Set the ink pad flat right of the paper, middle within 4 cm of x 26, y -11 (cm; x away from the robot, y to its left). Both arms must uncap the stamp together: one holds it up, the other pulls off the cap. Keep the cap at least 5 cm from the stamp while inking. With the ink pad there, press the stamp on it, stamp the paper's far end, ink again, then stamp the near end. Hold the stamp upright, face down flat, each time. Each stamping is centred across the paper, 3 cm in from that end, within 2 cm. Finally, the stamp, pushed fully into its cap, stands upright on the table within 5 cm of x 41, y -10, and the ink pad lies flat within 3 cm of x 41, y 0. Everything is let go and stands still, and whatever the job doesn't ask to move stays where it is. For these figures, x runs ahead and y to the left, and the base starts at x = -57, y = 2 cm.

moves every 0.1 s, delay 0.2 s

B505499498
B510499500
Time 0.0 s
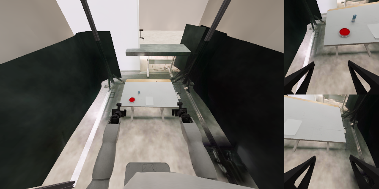C549 R590683360511561578599484499090e579653209 L441685359493561579599512499089e450653208 E500549

L501500502 B515498500
B518498500
B519497500
B519497500
B519497500
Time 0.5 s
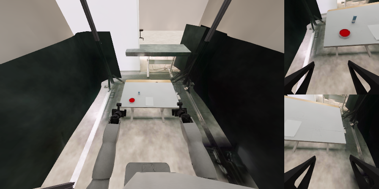C548 R593684363510561578599484500090e583654212 L445685361493561579599512500089e454654210 E500549

B520497500
B520497500
B520497500
B520497500
B519497500
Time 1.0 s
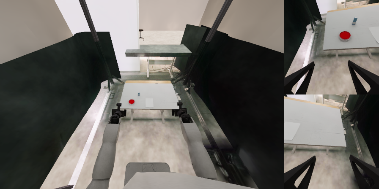C548 R593680359512561578599484498090e580650208 L444681360494561579599512498089e451650208 E500549

B519497500
B519497500
B519497500
B519497500
B520497500
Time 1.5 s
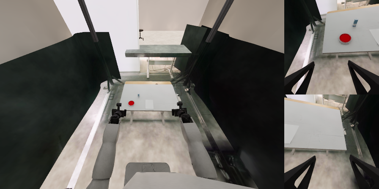C549 R592684362510561578599484500090e582654210 L443686360493561579599512500089e453654208 E500549

B520496500
B520496500
B520496500
B519497500
B519497500
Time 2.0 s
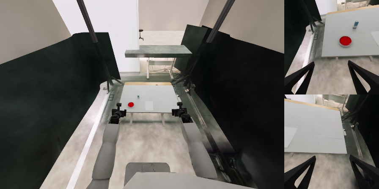C548 R593684362510561578599484500090e583654211 L444685360493561579599512500089e454654209 E500549

B519497500
B519497500
B519497500
B519497500
B520497500
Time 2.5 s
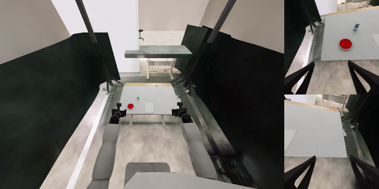C548 R588681359512561578599484498090e575651208 L440682360494561579599512498089e446651209 E500549

B520497500
B520497500
B520496500
B519496500
B519496500
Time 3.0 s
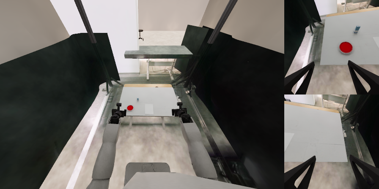C548 R592683363511561578599484499090e581653212 L443684362493561579599512499089e452653210 E500549

B519497500
B519497500
B519497500
B519497500
B520497500
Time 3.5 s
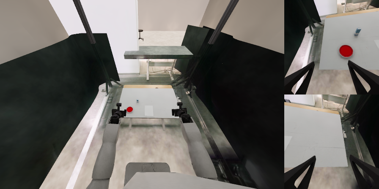C548 R592682363511561578599484499090e581652212 L443683361493561579599512499089e452652210 E500549

B520497500
B520497500
B520497500
B519497500
B519497500
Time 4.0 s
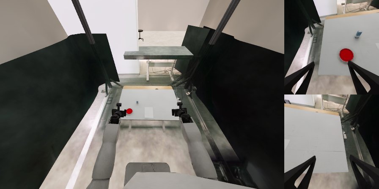C548 R590687359511561578599484499090e580657207 L442688357493561579599512499089e450657206 E500549

B519496500
B519496500
B519496500
B520497500
B520497500
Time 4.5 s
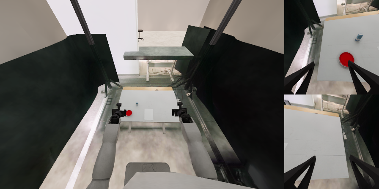C548 R591687361511561578599484499090e580657210 L443689360493561579599512499089e451657208 E500549

B520497500
B519497500
B519497500
B519497500
B519497500
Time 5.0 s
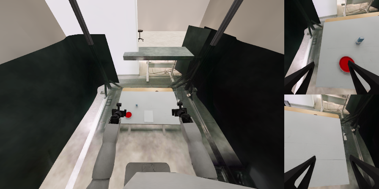C548 R590685360512561578599484498090e578655210 L442686361494561579599512498089e448655209 E500549

B520497500
B520497500
B520496500
B520496500
B519496500
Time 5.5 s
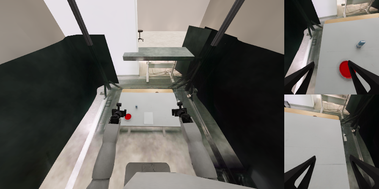C548 R593683362511561578599484499090e582653211 L444684361493561579599512499089e452653209 E500549

B519497500
B514498500
B509498500
B505498500
hold
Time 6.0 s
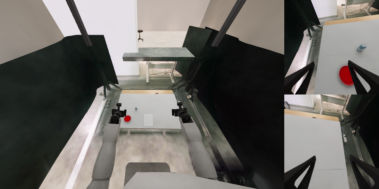C548 R587679359511561578599484499090e575649208 L438680358494561579599512499089e446649207 E500549

hold
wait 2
L503509488496506498500
L507517476492512497500
L506528461487518497500
L502536451485520499500
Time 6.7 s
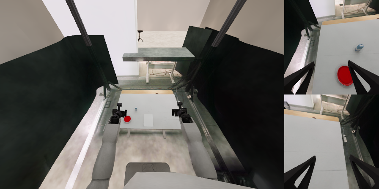C548 R591682362511561578599484499090e581652211 L444684360496562578599510497089e451652209 E500549

L502537450484521501500
L503537452484520502500
L504532473489514502500
L501527493494507502500
L501519507498502502500
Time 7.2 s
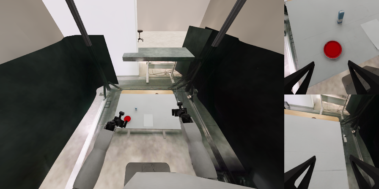C548 R591682362511561578599484499090e581652211 L452702337525580555591500459089e428647201 E500549

L506511514
L504504511
L502501505
hold
hold
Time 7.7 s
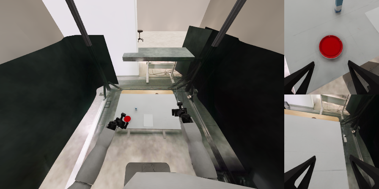C548 R591682362511561578599484499090e581652211 L452710339525582551590500456089e426646205 E500549

hold
L501503506
L504508510
L506510513
L508507515
L507505515
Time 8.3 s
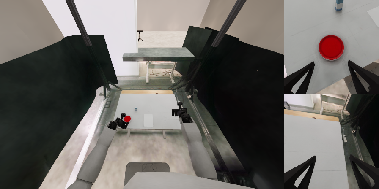C548 R591682362511561578599484499090e581652211 L453712340525583550590500456089e427647207 E500549

L506504515
L506502515
L507500515
L507500515
L507500514
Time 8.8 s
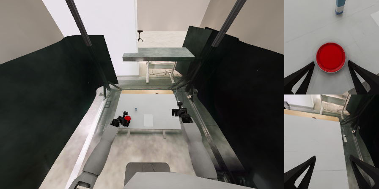C548 R591682362511561578599484499090e581652211 L456715346525583550590500456089e430648213 E500549

L504499509
L502499505
hold
hold
hold
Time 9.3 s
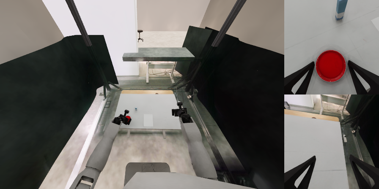C548 R591682362511561578599484499090e581652211 L458715351525582551590500456089e432648217 E500549

hold
L500500501500500500484
L500500500500500500484
L500500500500500500492
L500500500500500500493
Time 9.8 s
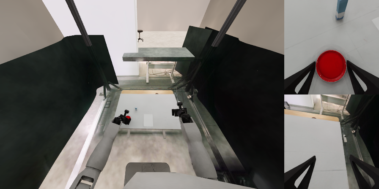C548 R591682362511561578599484499090e581652211 L458715351525582551590500456081e432648217 E500549

L500500500500500500493
hold
L500488500
L500476500
L516473500501503499490
L529478500501504499490
L544490498500506500490
L556496498500508500490
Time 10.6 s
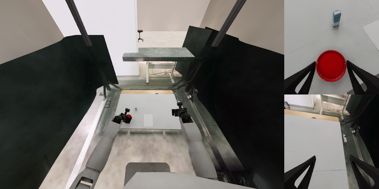C548 R591682362511561578599484499090e581652211 L462707351526582551589500455081e433648217 E500549

L562497500500508499490
L562496502500507499490
L558497503500507500490
L558497502500507499490
L557497502501507499490
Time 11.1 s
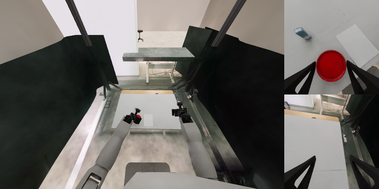C548 R591682362511561578599484499090e581652211 L490706349533582546582500443081e440650221 E500549

L558497502501507500490
L559498501500507500490
L560497502500507499490
L559496503500507499490
L559496503500507500490
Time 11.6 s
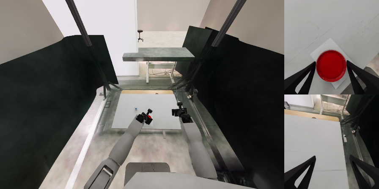C548 R591682362511561578599484499090e581652211 L519706349538582542574500433081e452651228 E500549

L557499502500507500490
L556501502500507499490
L534512502500504499490
L514521503
L500520501
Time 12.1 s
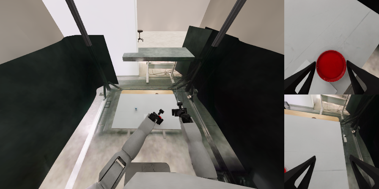C548 R591682362511561578599484499090e581652211 L547707348543582537565499424081e465649237 E500549

L495516500
L497510500
L498507501
L498504501
L498502501
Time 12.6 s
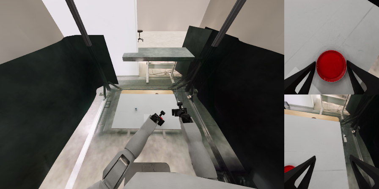C548 R591682362511561578599484499090e581652211 L549715348544582536564499424081e469649238 E500549

L498502501
L497502501
L498502501
L498502500
L498502500
L498502500
L498501500
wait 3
L500500500500500500514
L500500500500500500510
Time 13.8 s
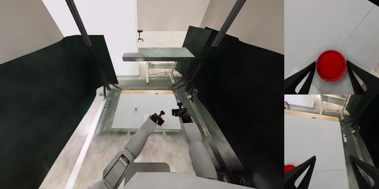C548 R591682362511561578599484499090e581652211 L549715349544582537565499424081e469649238 E500549

L500500500500500500508
hold
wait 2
L496488495
L490477491
L475472498501495499500
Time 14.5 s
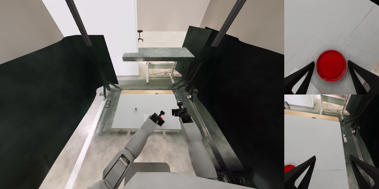C548 R591682362511561578599484499090e581652211 L549714349544582536565499424089e468649238 E500549

L457480504500490500500
L444489511500485500500
L441493516500483500500
L443494518500483499500
L447492518500483499500
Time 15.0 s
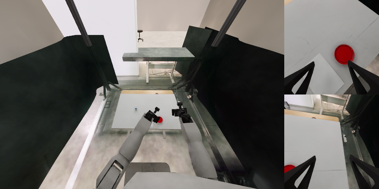C548 R591682362511561578599484499090e581652211 L531702353538581545576500435089e463650232 E500549

L446491519501482499500
L447491519501482499500
L451490519501483498500
L452490519501483498500
L455494521500484499500
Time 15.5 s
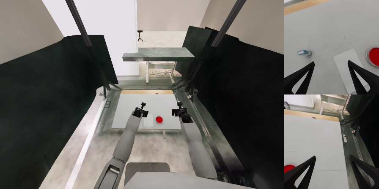C548 R591682362511561578599484499090e581652211 L502698364522580556592501461089e463651228 E500549

L456498522498485499500
L479510518495491500500
L499515519495497500500
L509510512497501499500
L507503505e498498507
